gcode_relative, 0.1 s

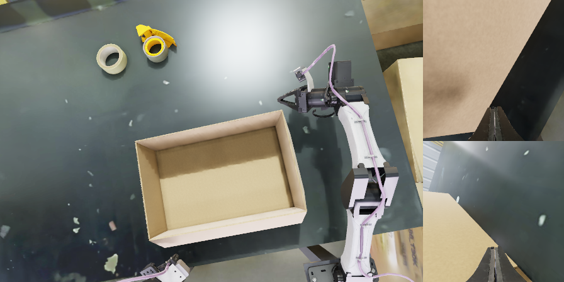R 558 -239 116, 28 87 -41, 38 -50 -78, 0. L 146 175 134, 49 -43 -76, -82 -52 -25, 0. Camera 295 -74 1042, 19 8 -98, -18 -98 -12

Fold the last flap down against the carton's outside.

T1 G91 G1 X0.1 Y-4.2 Z0.0
T2 G91 G1 X0.0 Y0.4 Z0.4 A-0.2 B0.0 C-0.2 S0.0
